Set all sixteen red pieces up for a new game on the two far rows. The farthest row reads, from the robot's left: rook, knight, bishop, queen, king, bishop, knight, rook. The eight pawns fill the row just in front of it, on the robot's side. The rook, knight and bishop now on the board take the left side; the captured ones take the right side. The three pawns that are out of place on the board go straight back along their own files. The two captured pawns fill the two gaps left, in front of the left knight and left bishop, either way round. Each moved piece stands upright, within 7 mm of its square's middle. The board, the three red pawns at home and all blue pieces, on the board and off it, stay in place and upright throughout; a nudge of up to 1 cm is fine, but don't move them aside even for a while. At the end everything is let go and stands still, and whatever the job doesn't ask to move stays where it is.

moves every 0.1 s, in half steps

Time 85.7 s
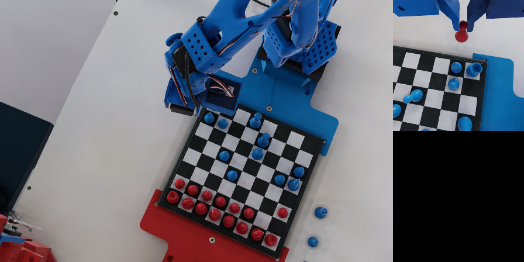C575 R496668305499600498472497404004

hold
R511496484502484499496
R521496469502470499496
R529492452501458502496
R534490443499450503496
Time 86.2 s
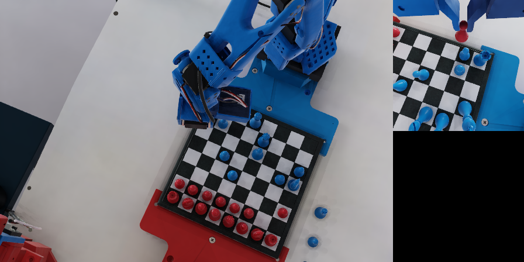C575 R501668299501600499492499400004

R542490436499440503496
R550494434500434500496
R552494434502434499496
R552492434502434499496
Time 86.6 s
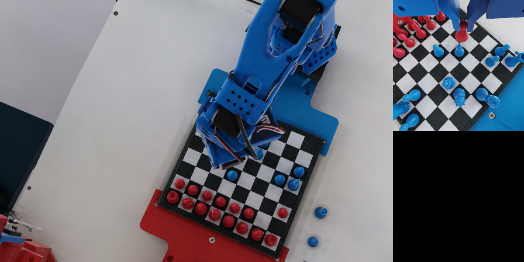C575 R511666285500600499537499407004

R549490432500434500496
R550492434500434500496
R547494442498440501496
R541494449500448500496
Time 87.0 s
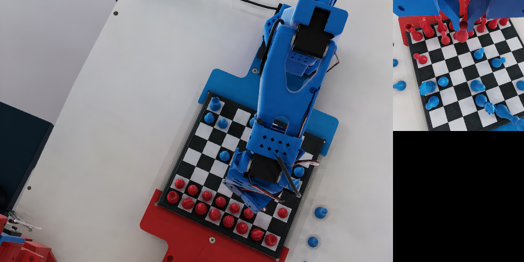C575 R520665272500600499574499432004

R535496456500456500496
R531500462500462500496
R525516473502468499496
R519532479502472499496
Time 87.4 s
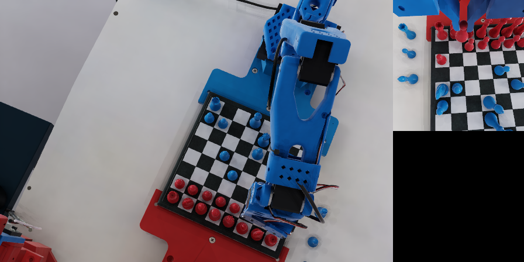C575 R526667266500600501588500453004

R510536489502484499496
R507532497
R505526498
R504522500
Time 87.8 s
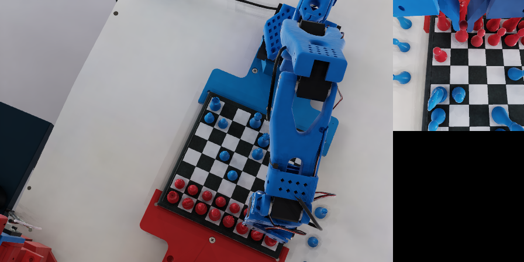C575 R526672265501600501590500456004

R504516498
R504510498498498501496
R504504498
hold
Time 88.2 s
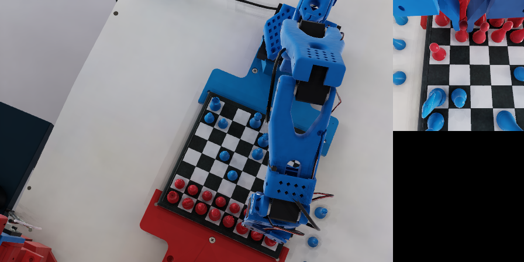C575 R526674265500600500590500456004

hold
hold
hold
hold
hold
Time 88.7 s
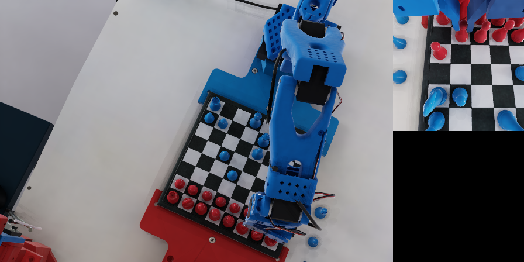C575 R527674265500600501590500457004

hold
R500500500500500500514
R500500500500500500506
hold
hold
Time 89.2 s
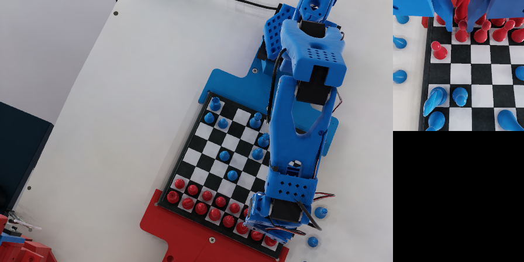C575 R527674265500600501590500457011

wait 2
R501486497
R501474497498498501500
R506470499496490502500
R513468505496482502500
R520480511498476501500
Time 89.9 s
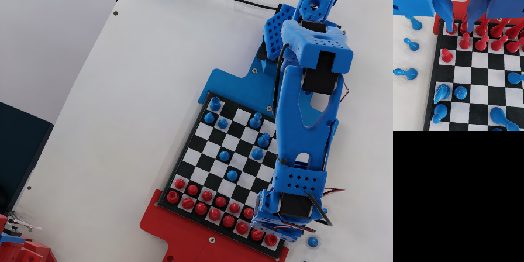C575 R529669265500600498594499466010

R525490511498472501500
R523498512500474500500
R517502508500478500500
R510508507502488499500
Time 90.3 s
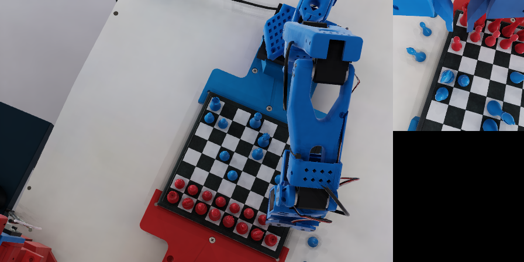C575 R533669268500600500598500482010

R505514507503494501500
R502508504
hold
hold
